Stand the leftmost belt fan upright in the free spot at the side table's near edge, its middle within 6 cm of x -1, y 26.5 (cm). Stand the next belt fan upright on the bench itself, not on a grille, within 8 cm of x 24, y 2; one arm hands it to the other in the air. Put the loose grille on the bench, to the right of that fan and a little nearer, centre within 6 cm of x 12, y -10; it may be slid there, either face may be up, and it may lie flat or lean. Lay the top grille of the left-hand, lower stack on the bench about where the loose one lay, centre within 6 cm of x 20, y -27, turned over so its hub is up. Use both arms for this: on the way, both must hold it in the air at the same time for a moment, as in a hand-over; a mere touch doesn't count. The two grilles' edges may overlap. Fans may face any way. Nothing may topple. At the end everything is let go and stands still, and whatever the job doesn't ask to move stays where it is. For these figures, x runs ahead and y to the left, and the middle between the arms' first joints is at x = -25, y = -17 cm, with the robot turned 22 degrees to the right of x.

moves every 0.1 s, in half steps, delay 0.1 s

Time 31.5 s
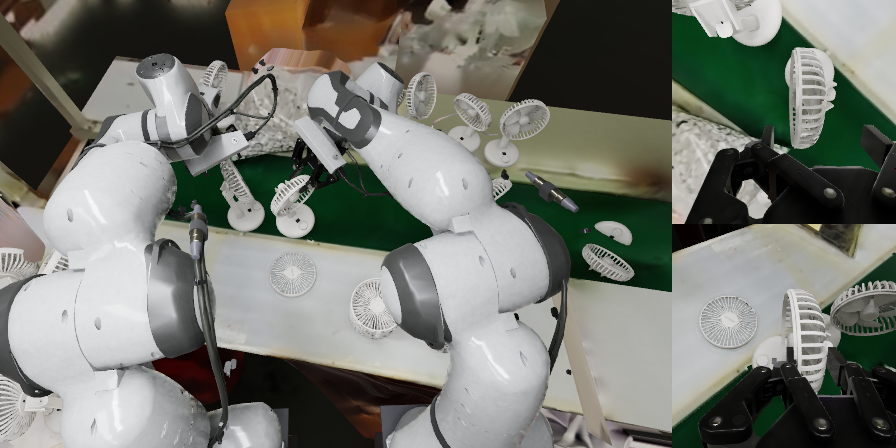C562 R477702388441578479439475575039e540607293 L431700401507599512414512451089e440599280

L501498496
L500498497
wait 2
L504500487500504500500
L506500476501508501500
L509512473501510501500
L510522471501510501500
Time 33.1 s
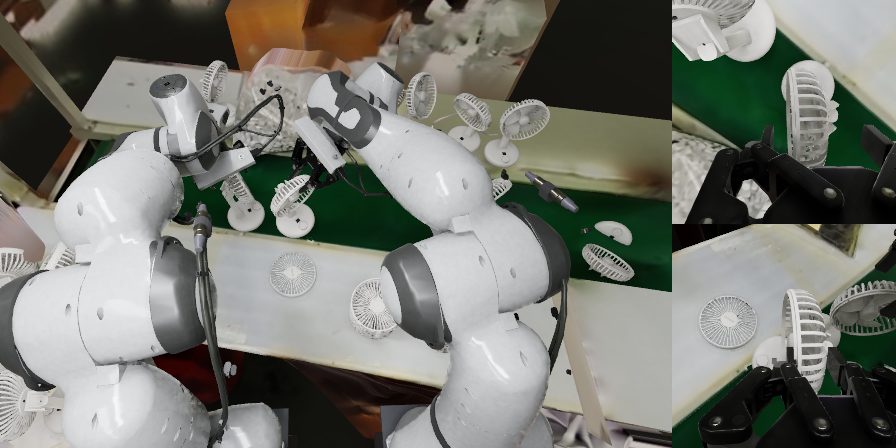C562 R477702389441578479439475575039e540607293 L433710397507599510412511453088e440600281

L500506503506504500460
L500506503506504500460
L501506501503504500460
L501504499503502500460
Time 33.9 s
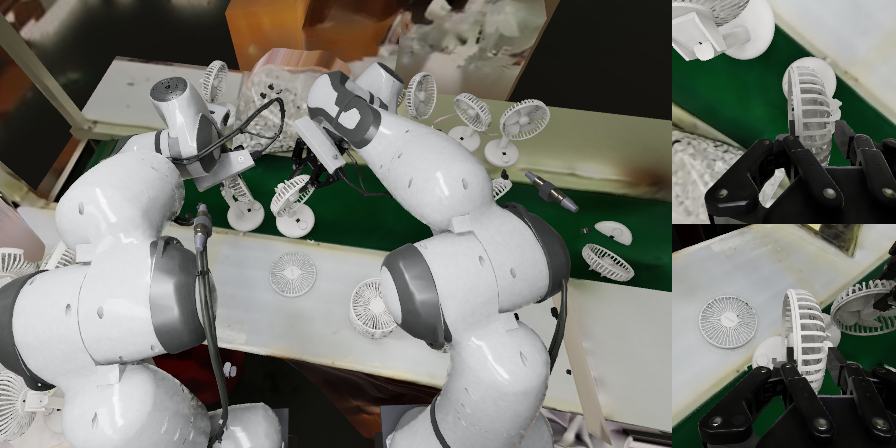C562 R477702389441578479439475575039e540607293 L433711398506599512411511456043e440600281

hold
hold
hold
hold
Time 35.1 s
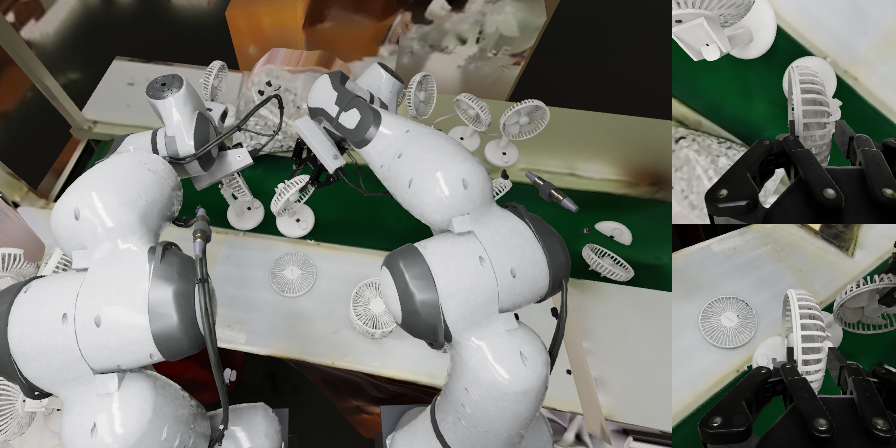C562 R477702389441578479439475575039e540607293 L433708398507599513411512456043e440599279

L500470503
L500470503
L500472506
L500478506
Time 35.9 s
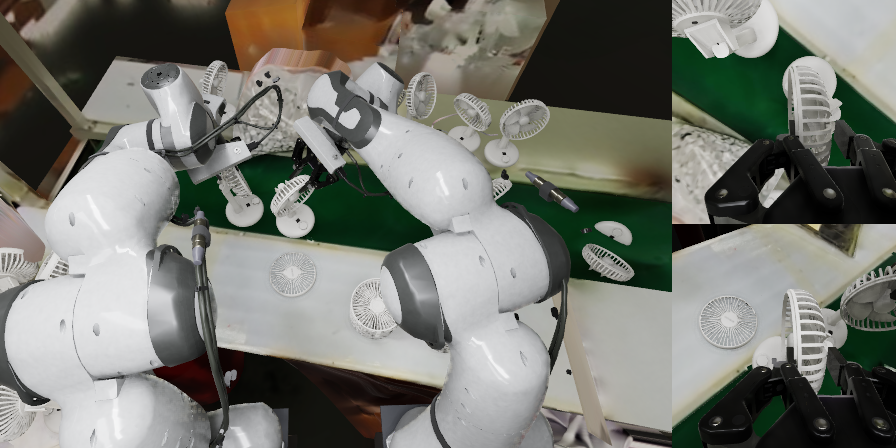C562 R477702388441578479439475575039e540607293 L433703398507599512411512456043e441598278

L500506500
L500506500
L499506501
L499506501
L499504501
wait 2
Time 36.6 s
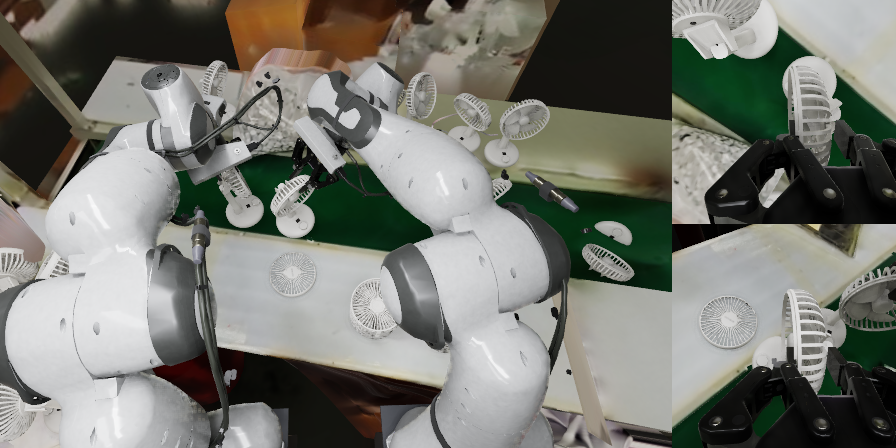C562 R477702388441578479439475575039e540607293 L433703398507599512411512456043e441598278

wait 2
L494494486500506500490
L489488471500514500490
L476478435501530501490
L465466401503546500490
L456458361501560499490
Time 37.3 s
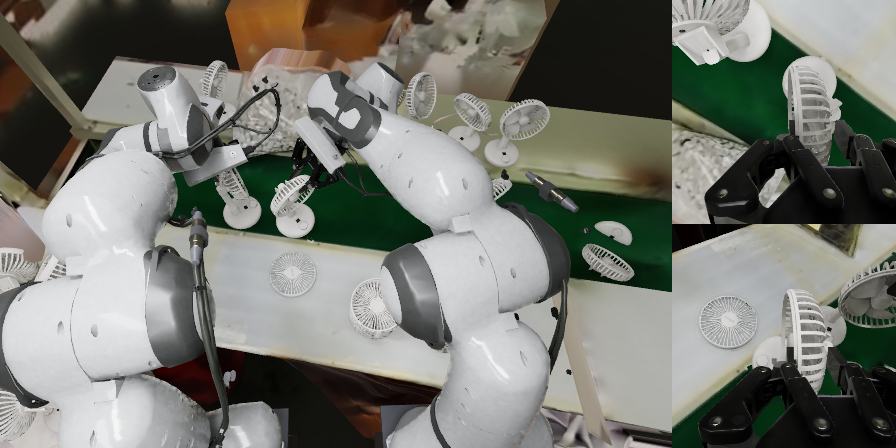C562 R477702388441578479439475575039e540607293 L430703394508599511407511465043e441597274

L451450334503570497490
L447454317503576497490
L447458309506578497490
R489498488500504500490 L450470308506580497490
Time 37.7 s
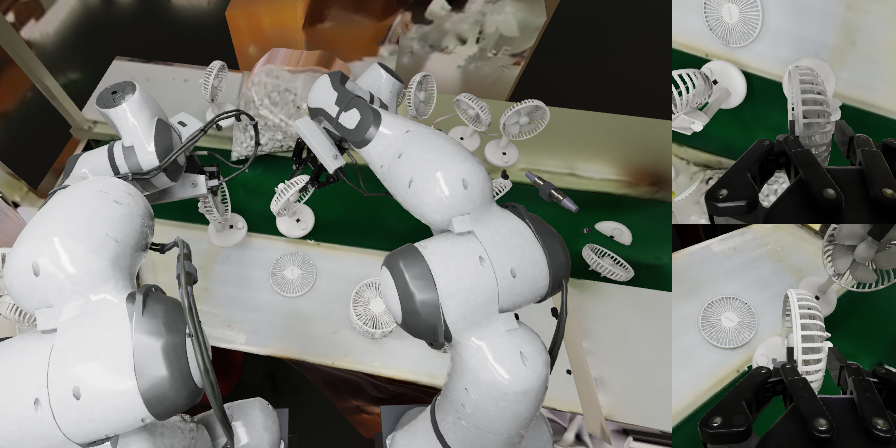C562 R477702388441578479439475575039e540607293 L422698376511599508401512494043e443593261

R479498476 L452478308504580496490
R455496451500510500490 L455486311504580496490
R440494429500514500490 L456490314505582494490
R417490404499520499490 L453492317504582496490
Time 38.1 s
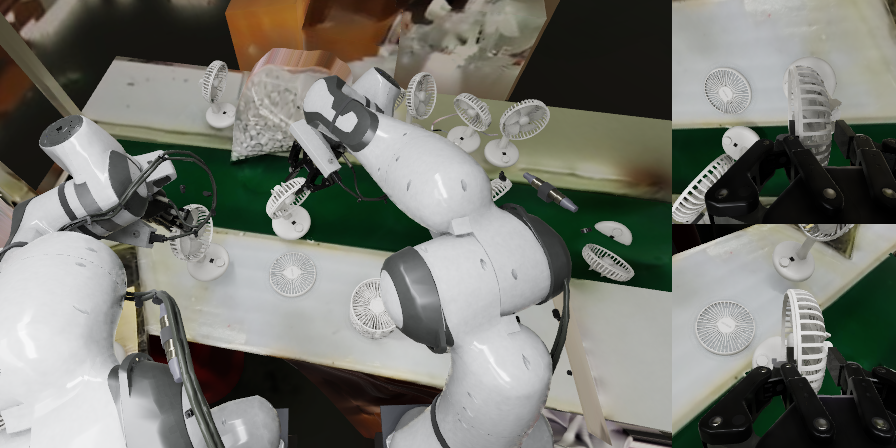C562 R473702386440577480442474577039e540605291 L412695351515599504406513532043e446591244

R406488383500524497490 L451494315504582498490
R400488372500526497490 L451494318504582498490
R401488365500526497490 L453496320506582497490
R406488366500526497490 L454496321504580496490
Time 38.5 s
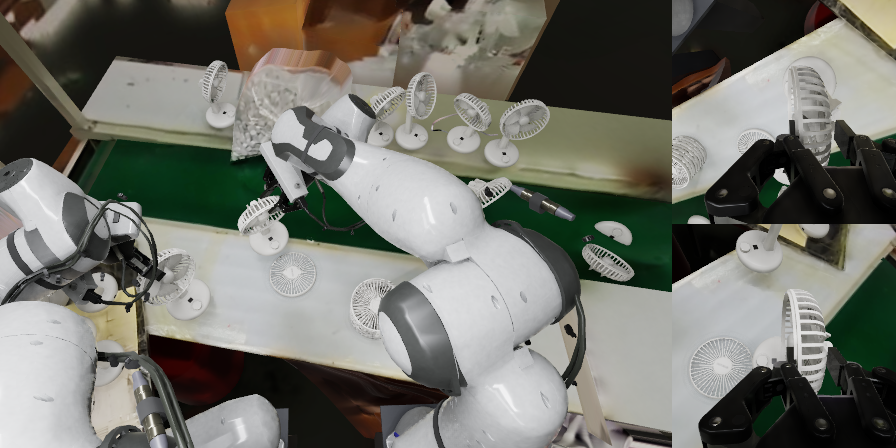C562 R457702372438577487451475583039e538600281 L402694325516599498425514565043e450593228

R410488370500526497490 L455498324504578496490
R422488386501524499490 L452498327504570496490
R433488401501522499490 L451500331506562497490
R451488426501516499490 L448502334506548497490
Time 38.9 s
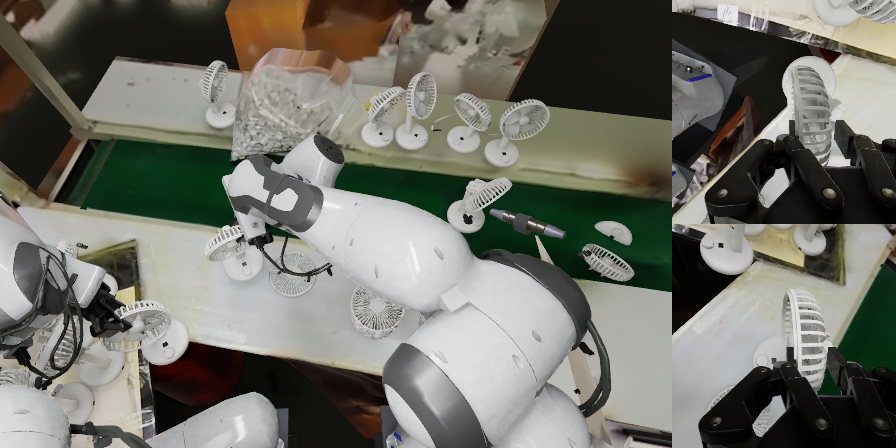C562 R440702352437577495463475589038e536596268 L391694297515598491455515588043e455598213

R465488446500514500490 L445504337506538497490
R482488473500508500490 L444506341506530497490
R492488490 L443506346503524497490
R499488499 L450510365503520497490
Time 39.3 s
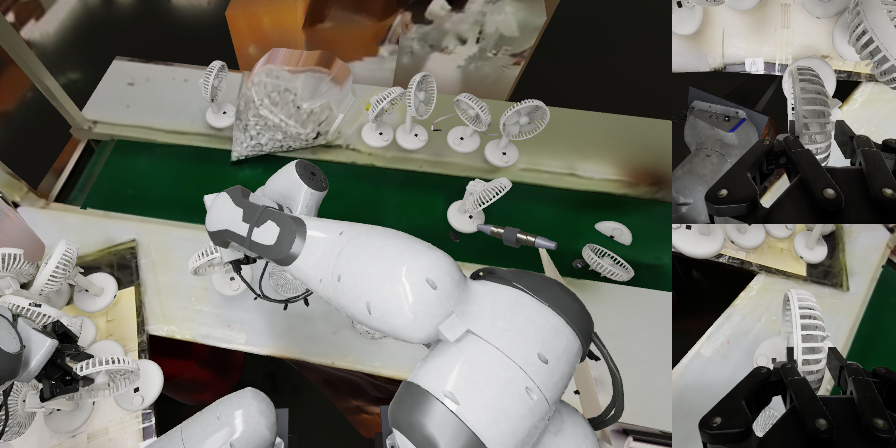C562 R436702345437578498467476591038e536595264 L381694276514599491466514593043e460603204

R499486501 L456512385503518497490
R499486501 L469524415501516496490
R499486501 L476536437500516497490
R497488500 L487544464500514497490
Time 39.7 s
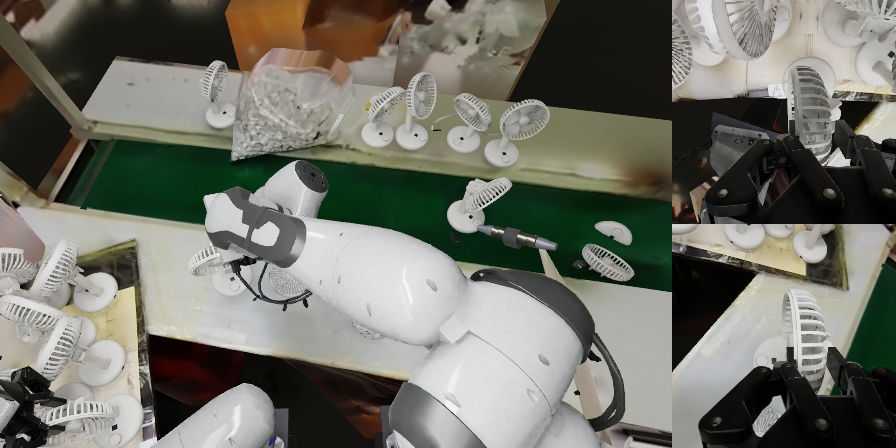C562 R436701345437578498467476591038e536594263 L374696257514599491470513594043e464606200

R497490500 L492552482500512497490
R499496499 L497550494500510497490
L497546500499510499490
L497540500500510500490
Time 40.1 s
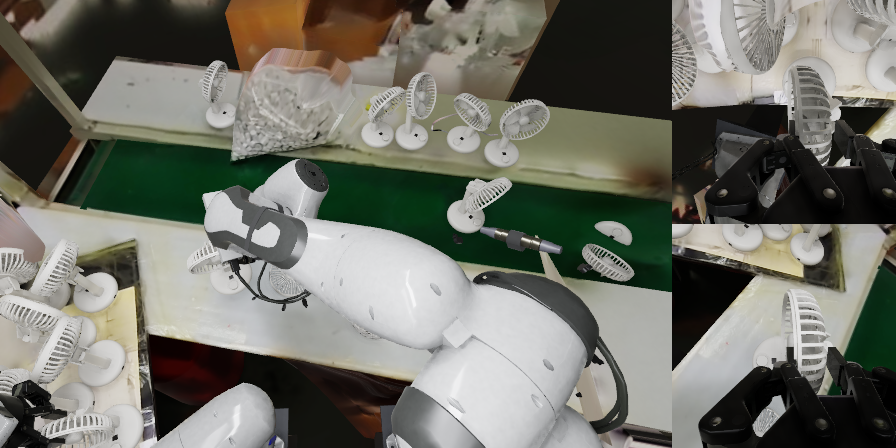C562 R435700345437578499468475591038e536594263 L373701254515599491471513595043e463606200

L496536502500510500490
L497528500501510499490
L499522501501510499490
L499516501501510499490
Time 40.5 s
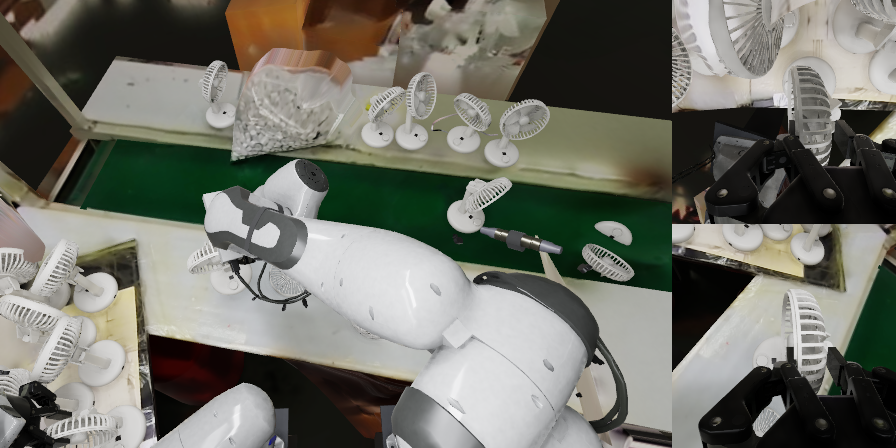C562 R435700345437578499468475591038e536594263 L373704254515598491471513595043e462606201

L497512503500510500490
L497512503500510500490
L497512503500510500490
L499512504501508499490
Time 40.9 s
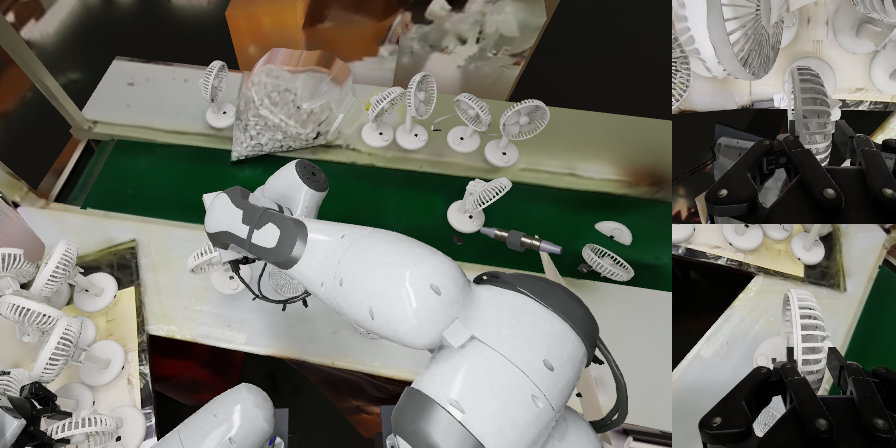C562 R436700345437578499468475591038e536594263 L373705254514599490472513595043e462606201

L500508503
L500504503
hold
hold
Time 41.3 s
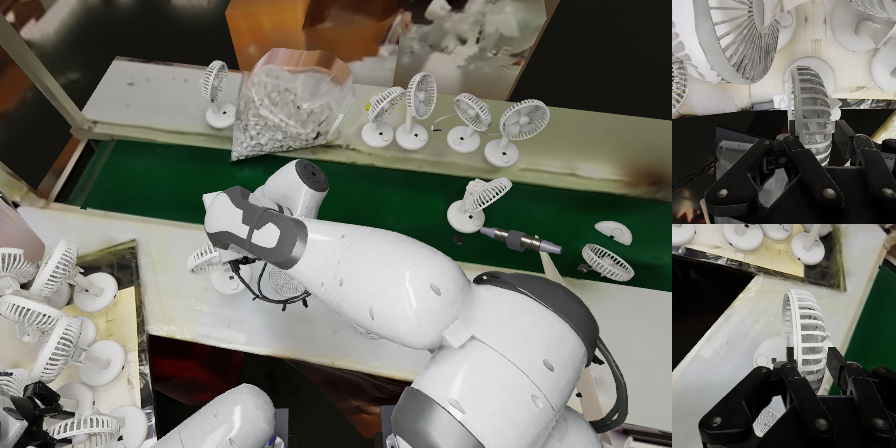C562 R436700345437578499468475591038e536594263 L373706254515598490475513596043e461605201

hold
hold
hold
L500498500500498500530
L500498500500498500530
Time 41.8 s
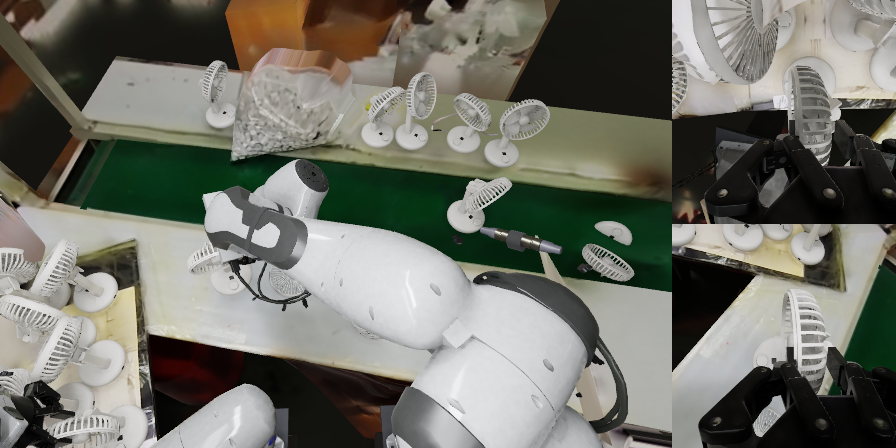C562 R436700345437578499468475591038e536594263 L373706254515598490475513596043e461605201

L500498500500498500530
L500498500500498500522
L503500500500500500513
hold
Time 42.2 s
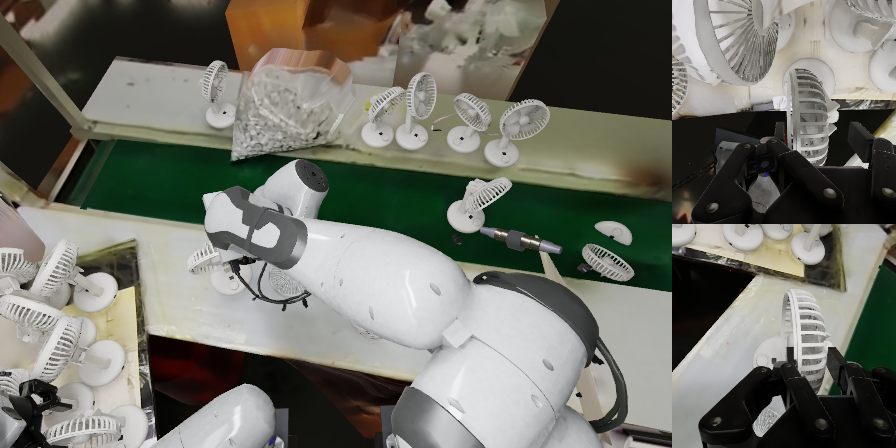C562 R436700345437578499468476591038e536594263 L372706254514599491475513596071e461606201

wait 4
L503502500
L503502500
L503502500
L501484501
L497466503
L492430506
L486398512
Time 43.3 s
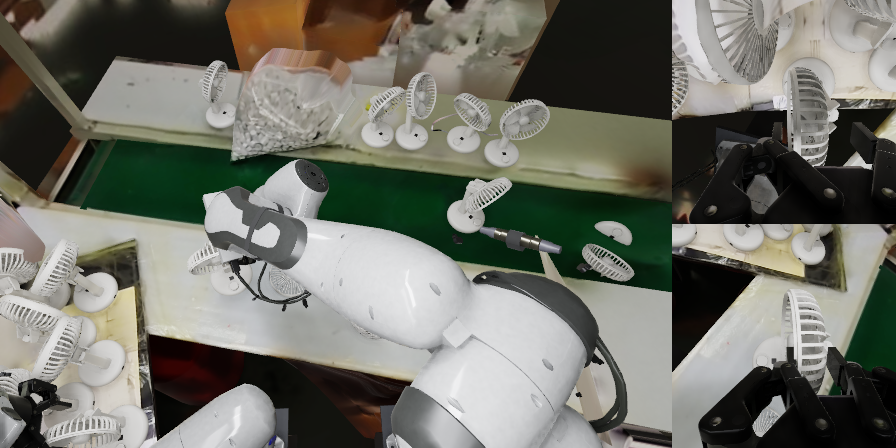C562 R436700345437578498468476591038e536594263 L372705254514599491475513596073e461606200

L488388522
L493390531503498497500
L511414550504498493500
L526436567505498491500
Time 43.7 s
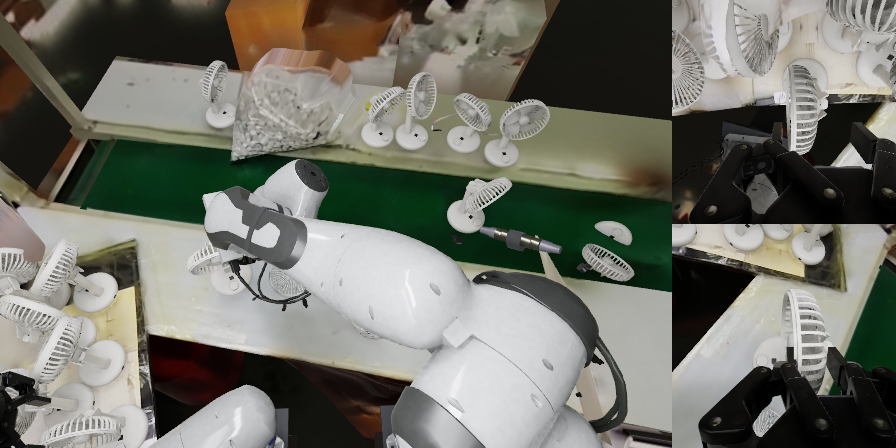C562 R435700345437578498468476591038e536594263 L371691256513599491476512596073e462607199

L549456595508496488504
L564468617511496485500
L578472638515494484507
L584474646516494482500
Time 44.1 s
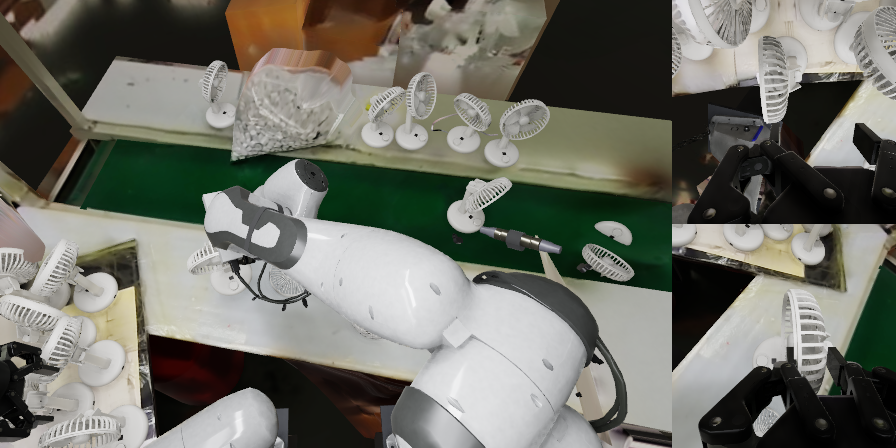C562 R435700345437578498468475591038e536594263 L377685270518598497476507597077e459607198

L587476652519494479506
L585480656520494478500
L583484659523494478507
L581488660524492476500
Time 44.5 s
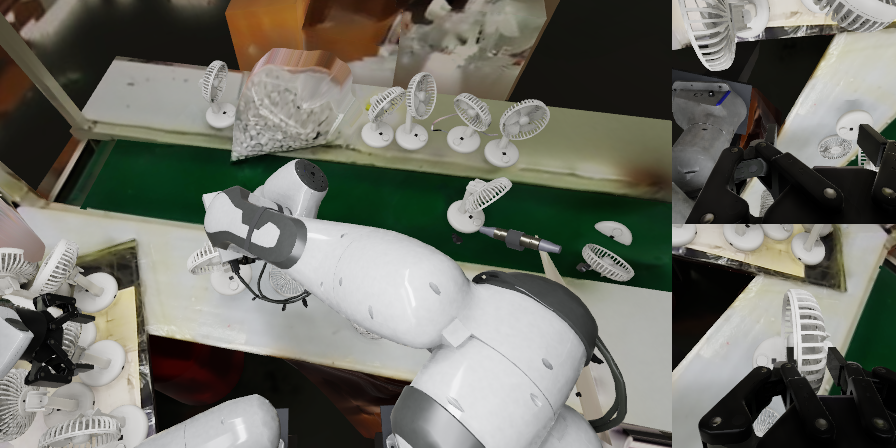C562 R435700345437578498467476591038e536594263 L393681294529595509476498597084e452606199

L582492663530492473505
L583496662534490469500
L581508652537490466500
L578518641538490461500
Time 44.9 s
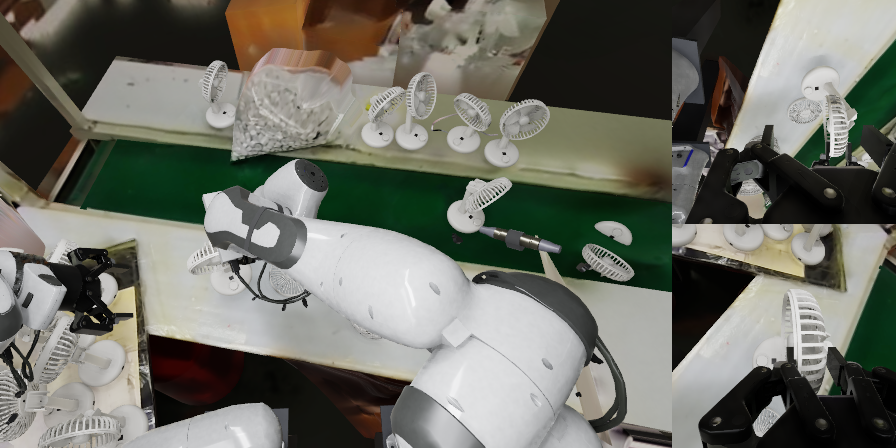C562 R435700345437578498468476591038e536594263 L405679315540589523475487596089e445604201

L569538617531490469500
L564554599524492476500
L547558570515494487500
L534554552510496492500
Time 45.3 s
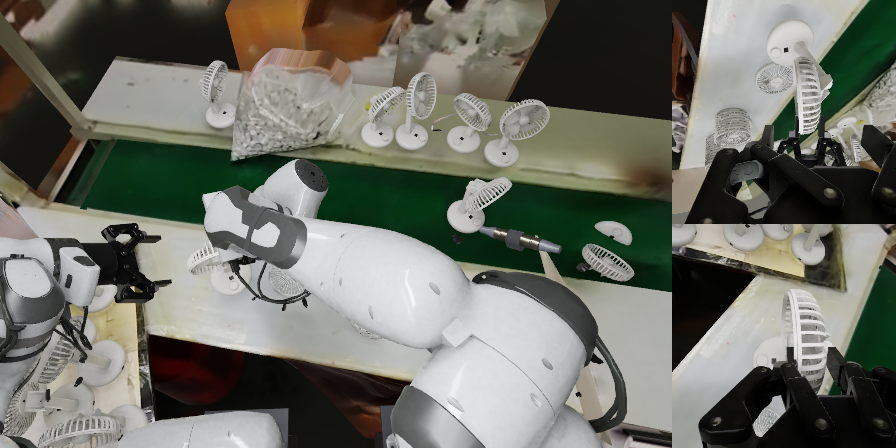C562 R435700345437578498467476591038e536594263 L418685332552577537469477592089e437602204

L513536533506496497500
L500520521
L491508516
L488504513
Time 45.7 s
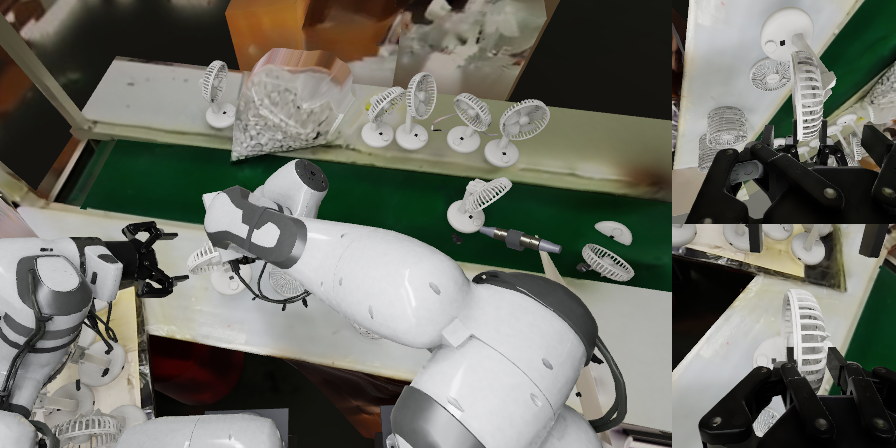C562 R435700345437578498468476591038e536594263 L421689335553576538469476592089e434601207

L489504512
L491504513
L491504510
L495506506
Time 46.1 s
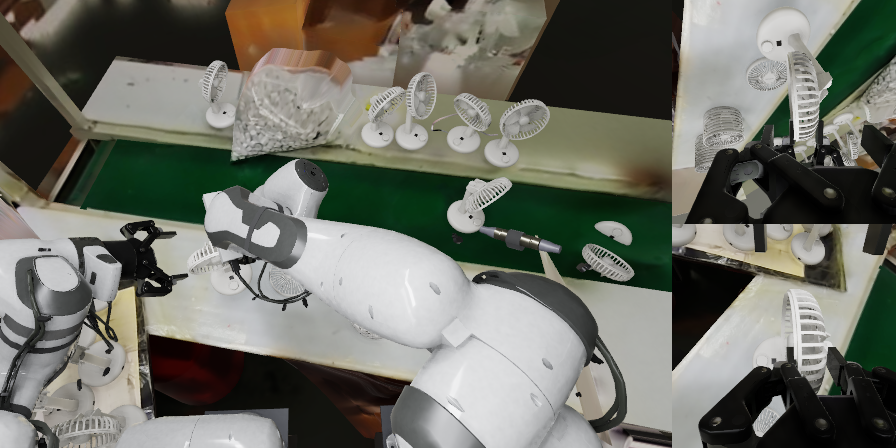C562 R435700345437578498468475591038e536594263 L420689336553575539467475591089e434601207

L496504504
hold
hold
hold
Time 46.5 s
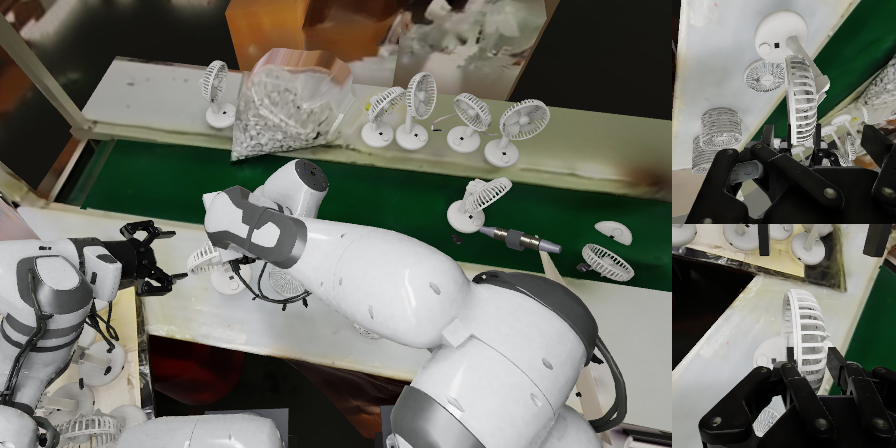C562 R435700345437578498467476591038e536594263 L420690336553575540467475591089e434601208

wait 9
L512514505
L520528513
L532548521
L541566529
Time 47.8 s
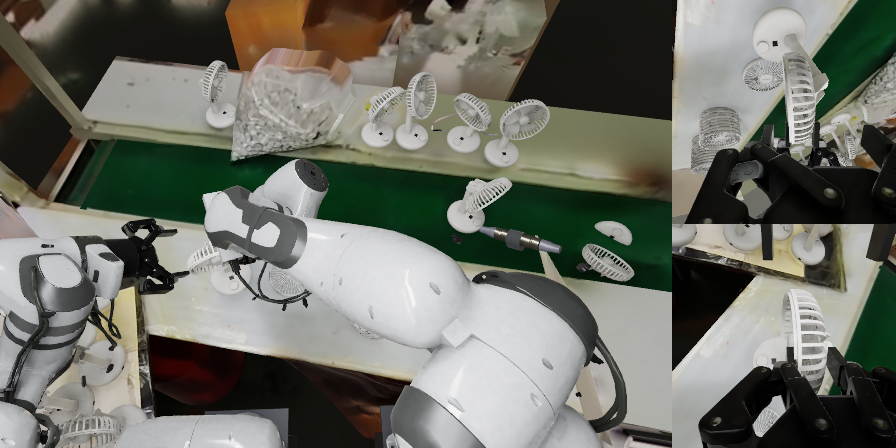C562 R435700345437578498467476591038e536594263 L421690338553575540467475591089e433600209

L539570525
L534566522
L519546512
L509528505
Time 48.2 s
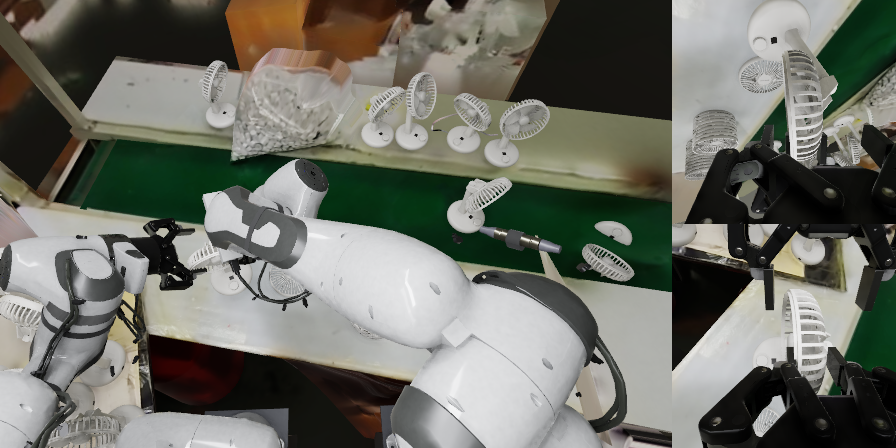C562 R435700345437578498467476591038e536594263 L427698342553575540467475591089e430599215

L500516500499500501460
L499508499500500500460
L499506499500500500460
L499506499501500501460
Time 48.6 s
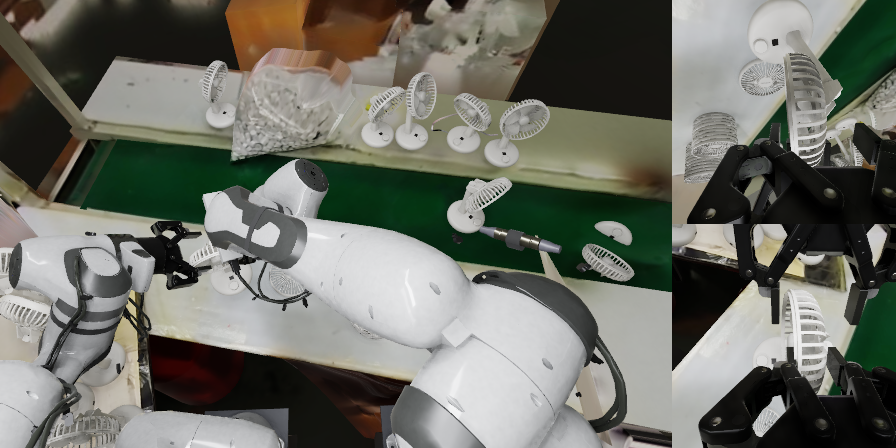C562 R435700345437578498467476591038e536594263 L428700343553575539467476591072e430598217

L500506497500500500460
L501506499500500500460
L500504500500500500460
R495500493 L497502500501500501460
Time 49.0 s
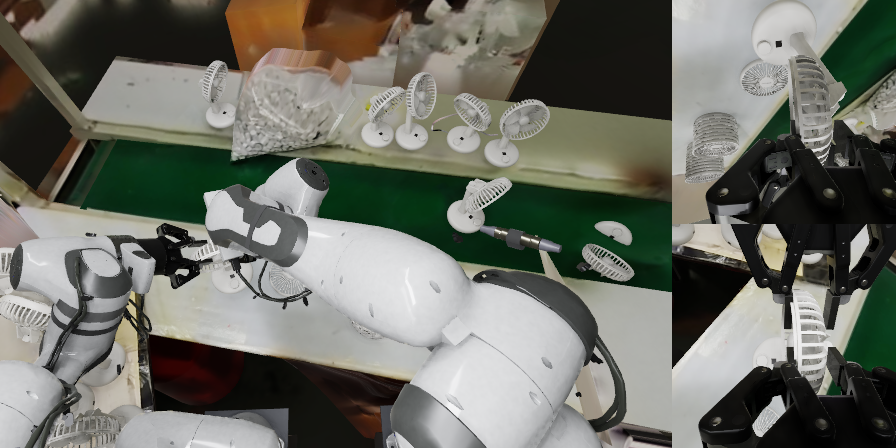C562 R436700346437578499468475591038e536594263 L428701342554575539467476591041e429598217

R495500493 L497500500501500501460
R495500493 L497500500501500501460
R497498494
R497498494
R497498494
R497498494
R497498494
R497498494
R497498494
R498500493
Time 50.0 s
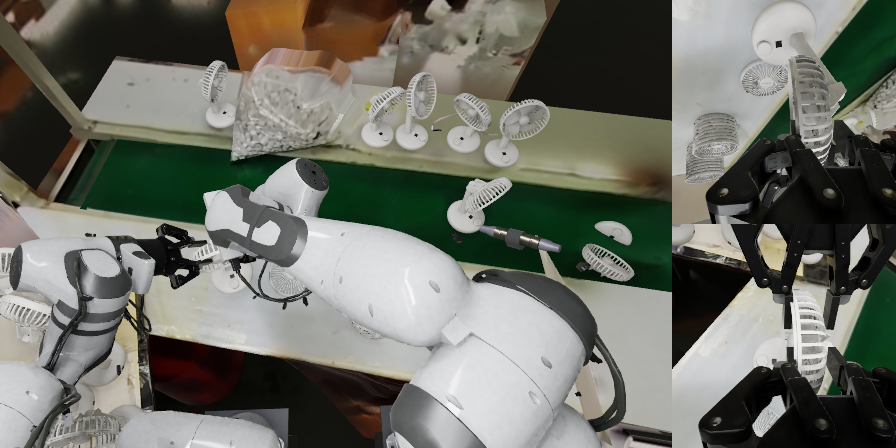C562 R436700346437578499468475591038e536594263 L428701342554575539467476591041e429598217

R498500493
R498500493
R498500493
R500500494
R500500494
R500500494
R500500494
R500500494
R500500494
R500500494500500500534
R500500494500500500534
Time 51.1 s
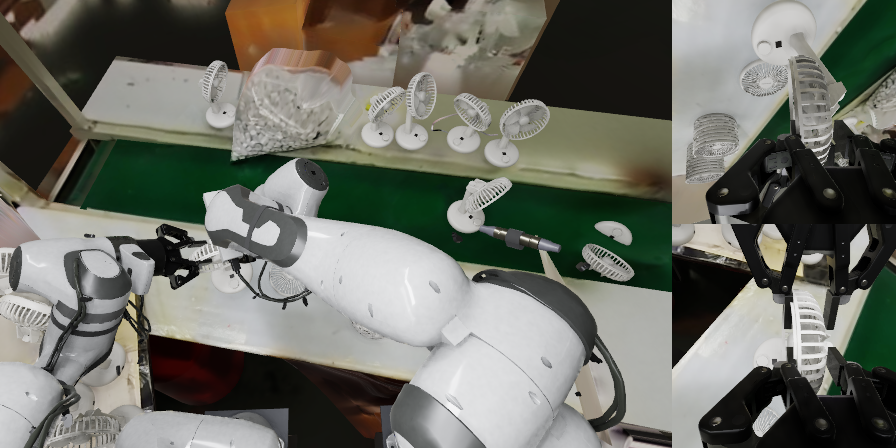C562 R436700346437578499468475591038e536594263 L428701342554575539468475591041e429598217

R500500494500500500534
R504502501501502499527 L504498501
R513506512501506499518 L508494500
R518510516500506500509 L508492500
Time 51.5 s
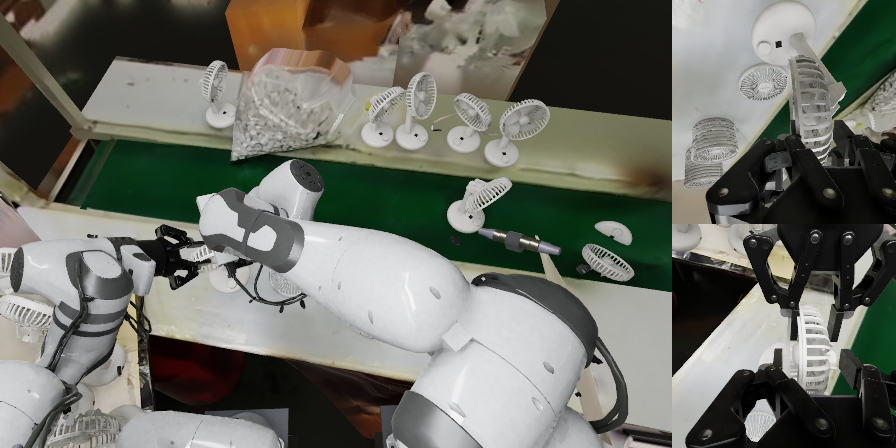C562 R433699343437577497465475590067e536594262 L427702342552576540468474591041e429598218

R518512516 L508490500
R515510513 L508490500
R508508510 L507490501
R500504506 L506490500
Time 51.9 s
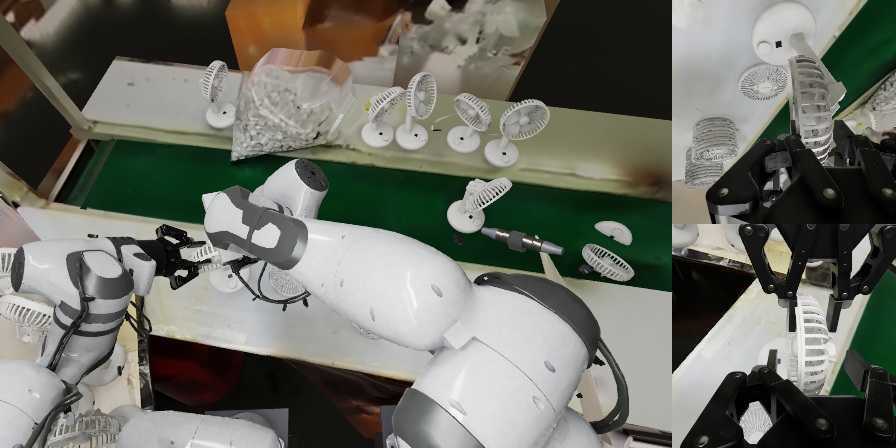C562 R436700345437578498467476591072e537594262 L427702342552576540468474591041e429598218

R496502502 L504492501
R494500500 L501492501
R494500500 L500494500
R506486500
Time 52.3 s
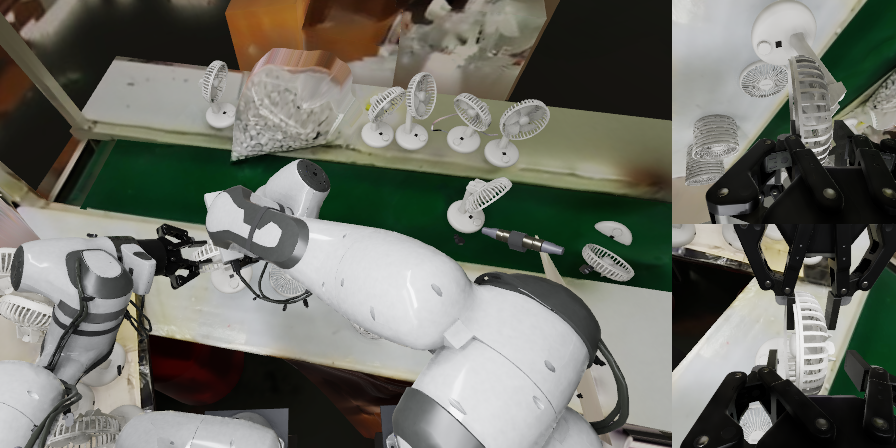C562 R436700345437577499468475592072e537594262 L428701342553575539468475591041e429598217

R517474499
R538446500
R559422500
R572418495500496497500 L481502494500494500490
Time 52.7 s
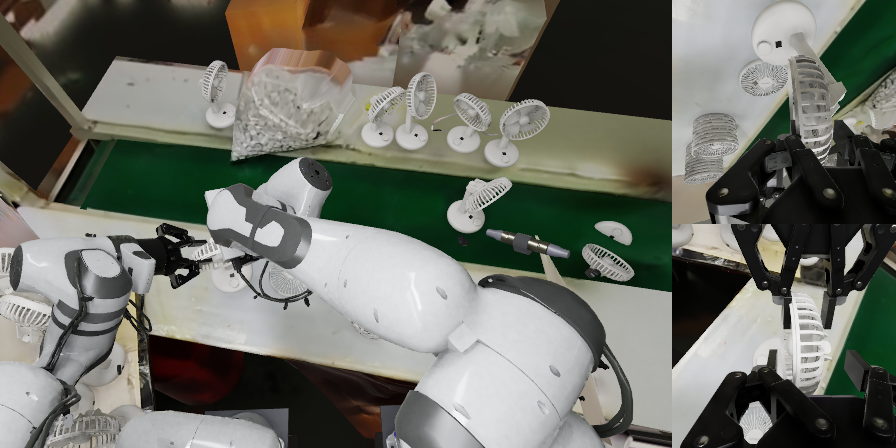C562 R437697346436577500469474591072e538594261 L428701342553575540467475591041e429598217

R577426492498496493500 L465502488500488500490
R575464492497494489500 L431504475500476500490
R571500497498494485500 L402504465501466501490
R573548509499490477500 L392510459501462501490
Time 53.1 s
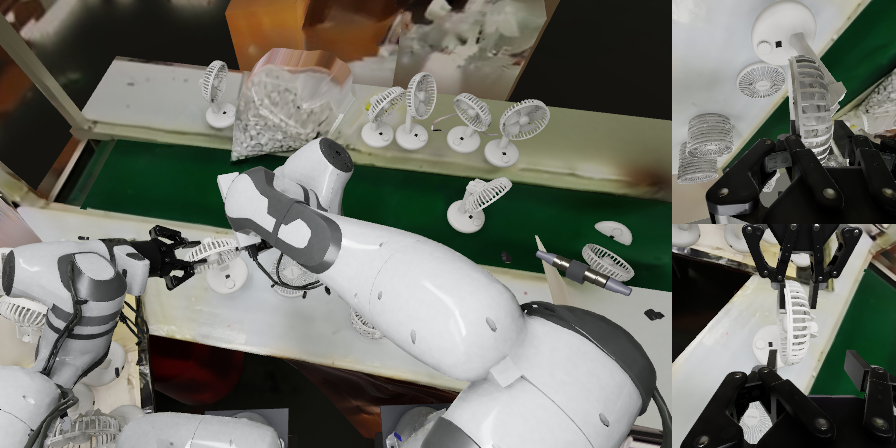C562 R447687348437578500466472590072e543592255 L421700341551575543459476588041e431598215

R573582520500486473500 L394514456503462503490
R581612533501478466500 L419534461502470504490
R587632547504474460500 L441550470502478504490
R591646558506470454500 L466560480499488504490
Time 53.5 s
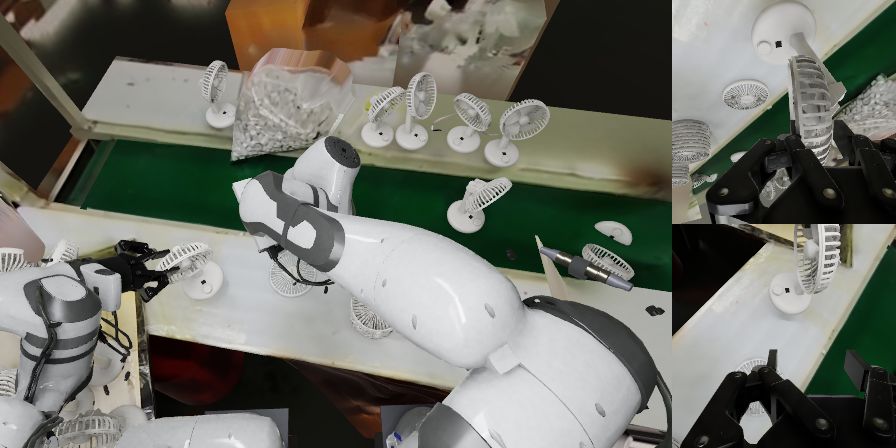C562 R457698350447585499458475587072e542593258 L408701337543574552446476580041e433599212

R588648566509466451500 L482564487500494506490
R583646572510464447495 L490558493
R581646574513460444495 L494552497500500506490e483490533
R573648571512464446494 L493544499e486490533
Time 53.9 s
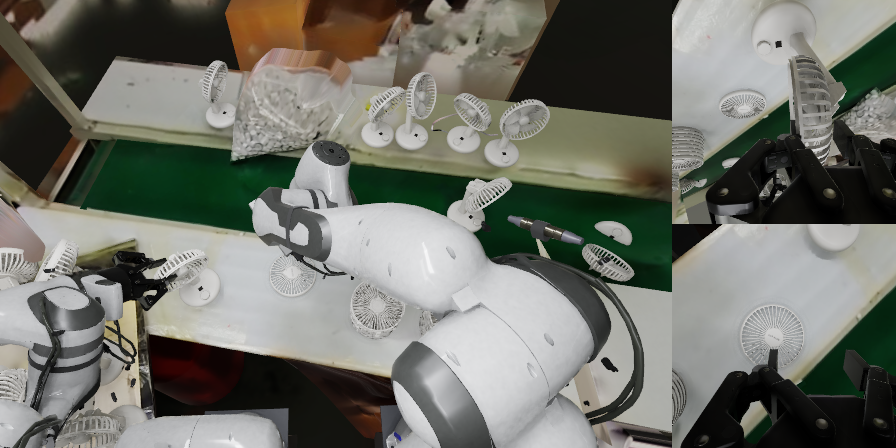C562 R471719357470595496439484577069e538596270 L406707335541574553442477578041e431599213

R564654566512468448500 L491542498502502507490
R542646555508478461500 L491536498502502507490
R526640543507484471500 L491528498503502506490
R511610532503490481500 L491522498503502506490
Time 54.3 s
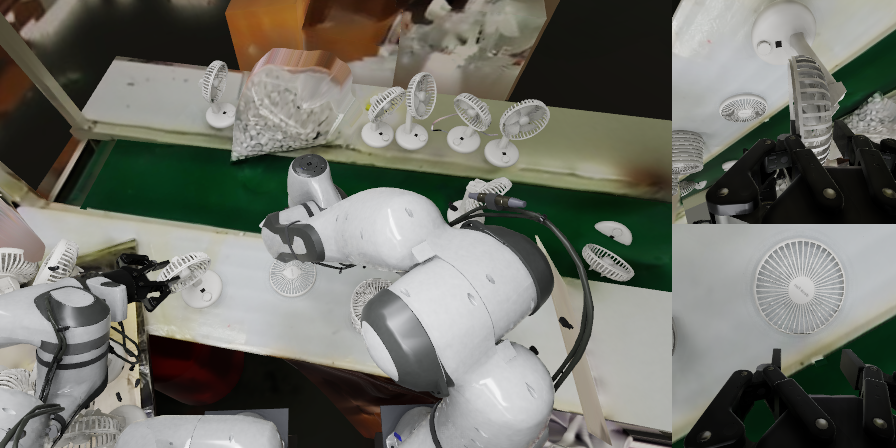C562 R482743364494600498424497565065e531604285 L406711335541574553442477578041e430598216

R506586527504494487500 L491518498503502506490
R503548524502498491500 L491516498503502506490
R501522523504500493500 L491516498503502506490
R501506520504500493500 L493516496
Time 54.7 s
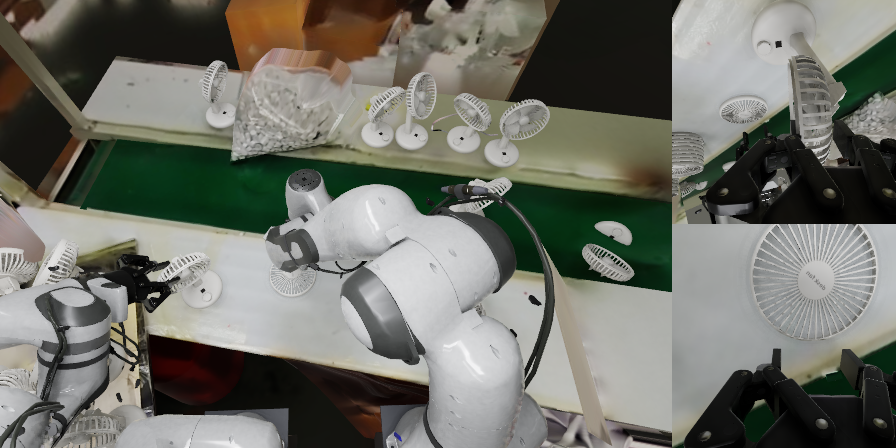C562 R482754365497600498423499563065e528609292 L406712335541574553442477578041e430598217

R501498517504500493500 L497512497
R502498513503500494500 L499508499
R503500511503500494500 L499504499
R503502508 L499504499
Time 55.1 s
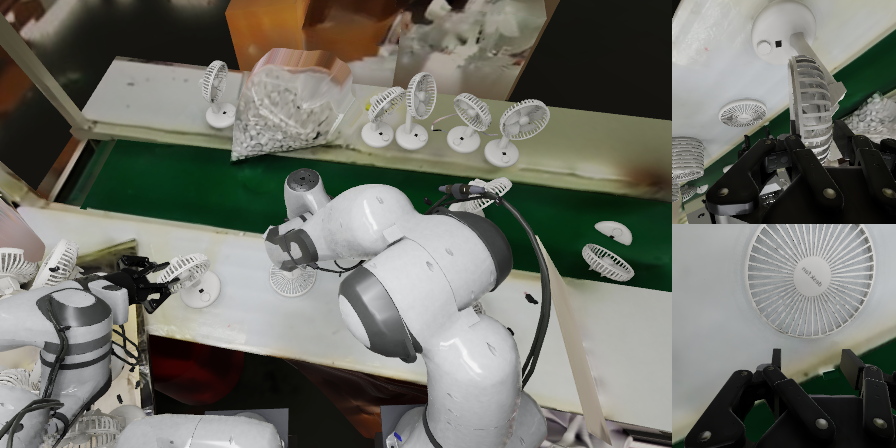C562 R482754367498600499423499563065e527610293 L405713335541574554443475578041e429598217

R503504506 L498504496
R501504501 L498504496
L498504496
L498504496
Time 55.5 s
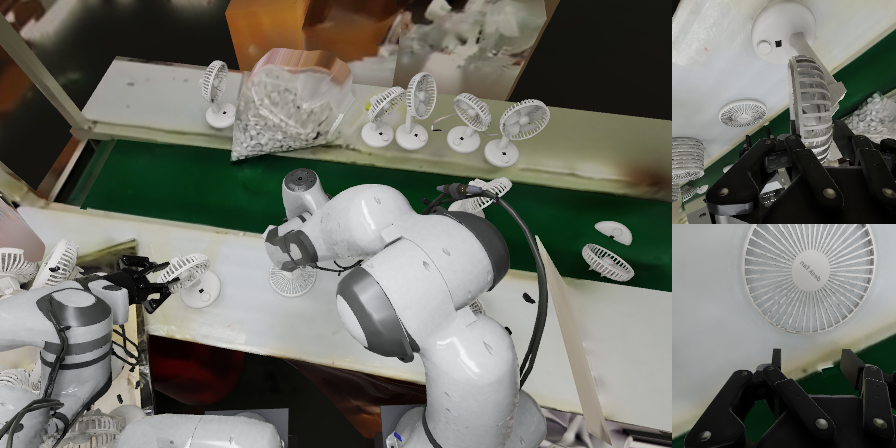C562 R482754368499600500423499563065e526611293 L405713335541574554443475578041e429598217

L498504496
L498504496
L498504496
L500504497
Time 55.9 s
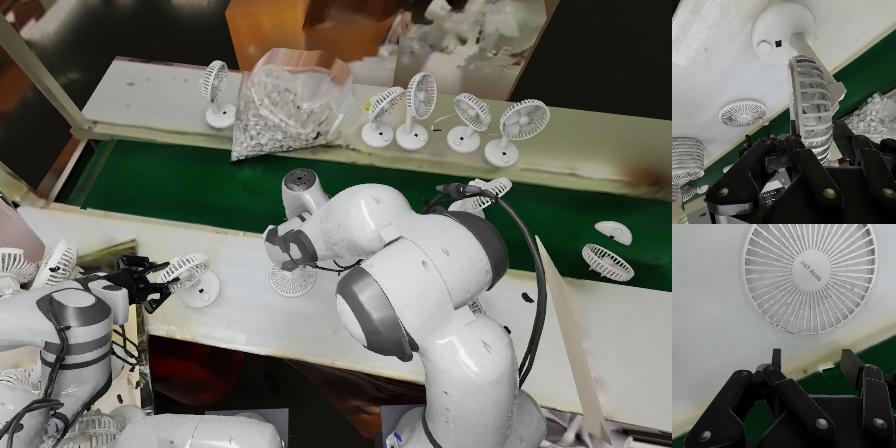C562 R482755368500600500423500563065e526611293 L405713335541574554443475578041e429598217

L500504497
L500504497499500501532
L500504497499500501532
L500504497499500501532
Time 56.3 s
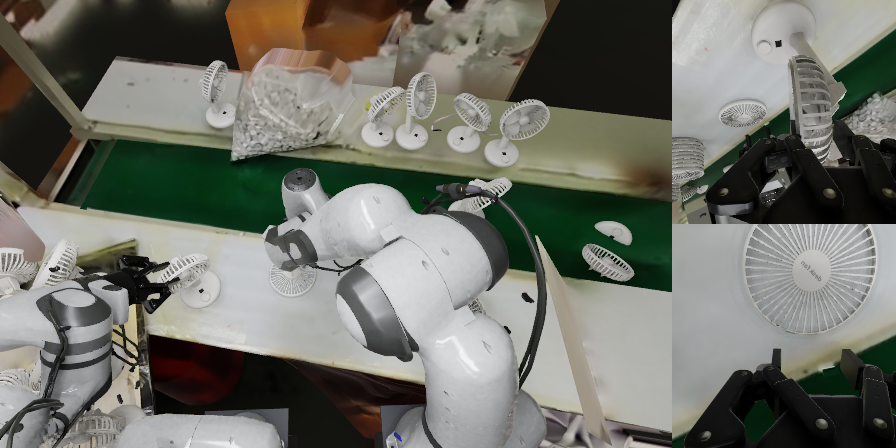C562 R483755368500600500423500563065e526611293 L405713335540574554443475578048e429598217

L501500499500500500524
L501494501500502500515
L500492503500502500505
L500492503
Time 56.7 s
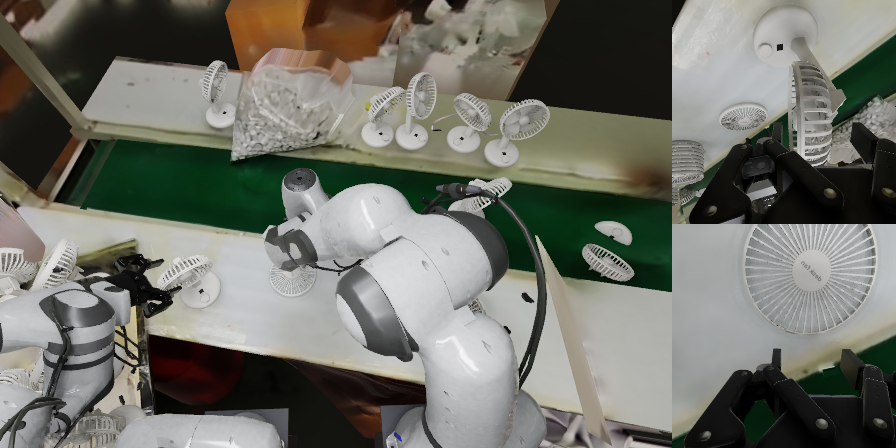C562 R483755368500600500423500563065e526611293 L405714334539575553442475578073e429598218

L500492503
L500492503
L501492501
L504494501
L504496501
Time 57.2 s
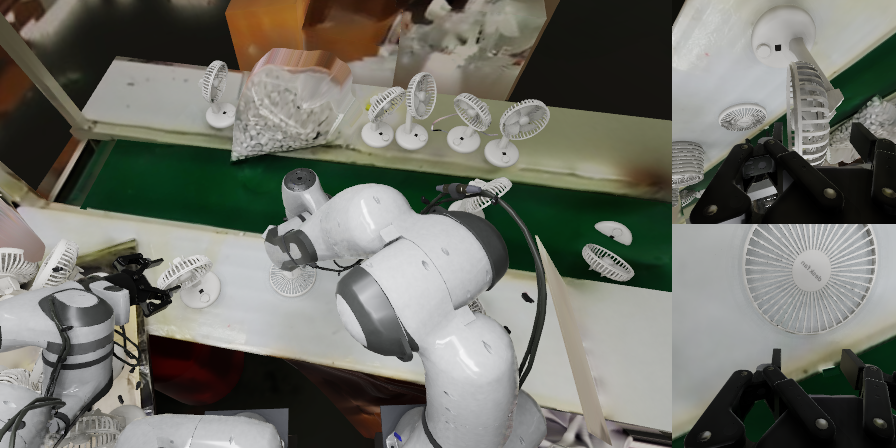C562 R483755368500600500423500563065e526611293 L404714335539575553443474578072e429598218

L503496500
R501506499 L497488492
R501516499 L491480486
R501526496 L480462474
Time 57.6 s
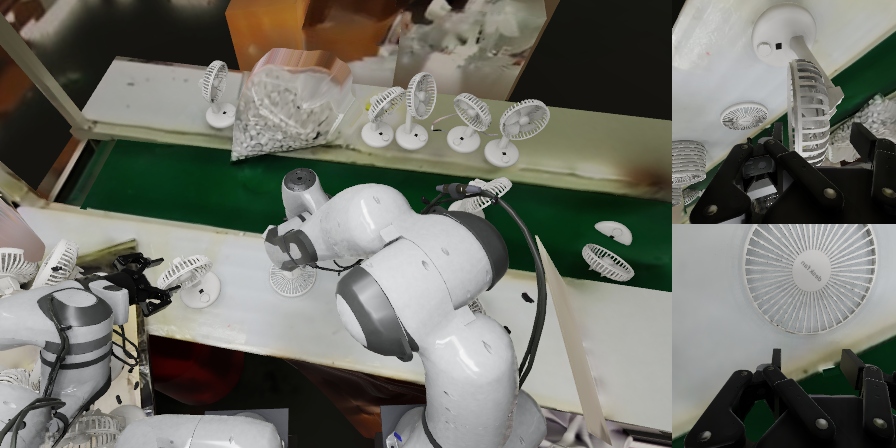C562 R483755368500600500423500563065e526611293 L404713334540575552444474579072e430598217

R501536496 L474446466
R501542496500502500500 L471436460
R500544500 L471430458503494497500
R497536503 L477440466503494497500
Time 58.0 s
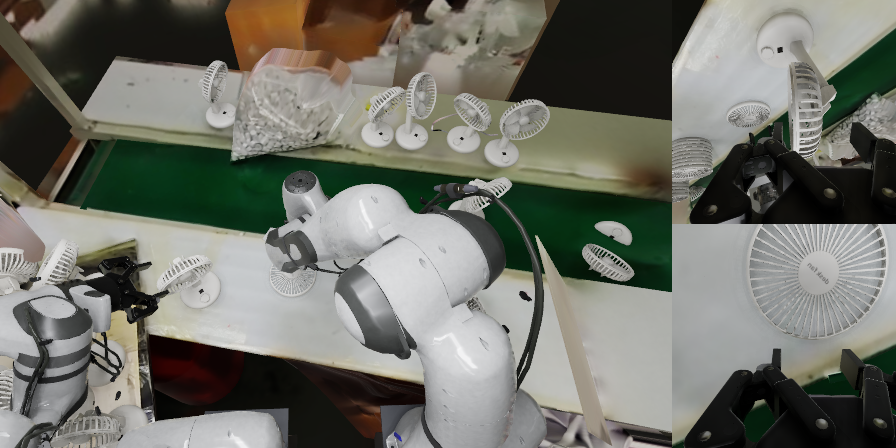C562 R483757366501600498423502563065e526612294 L400707329540576552445475579072e435599212

R496528507 L484452472
R495518509 L495472487
R495514509 L503486497
R495512509506502503500 L506496503
